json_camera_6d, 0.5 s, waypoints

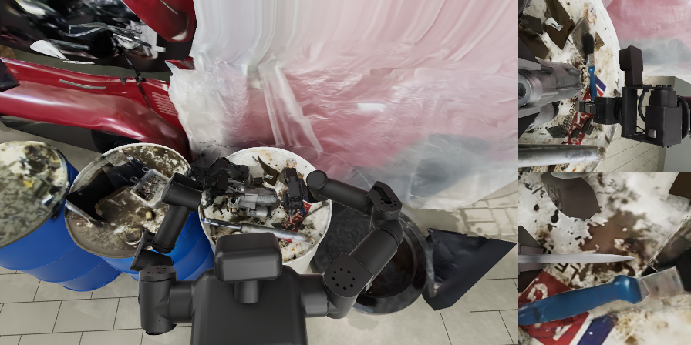R 139 172 1265, 0 54 84, 100 -4 2, 8. L -74 66 1152, 82 25 52, 9 84 -53, 36. Camera 1176, -1 -53 -85
{"right": {"position": [0.139, 0.172, 1.265], "rotation": [-0.045, -0.843, 0.536, 0.999, -0.040, 0.021], "gripper": 0.008}, "left": {"position": [-0.074, 0.066, 1.152], "rotation": [0.570, -0.481, -0.667, 0.087, 0.842, -0.533], "gripper": 0.036}}

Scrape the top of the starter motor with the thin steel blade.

{"right": {"position": [0.139, 0.169, 1.266], "rotation": [-0.041, -0.847, 0.530, 0.999, -0.036, 0.020], "gripper": 0.000}, "left": {"position": [-0.074, 0.066, 1.152], "rotation": [0.570, -0.481, -0.667, 0.087, 0.842, -0.532], "gripper": 0.025}}
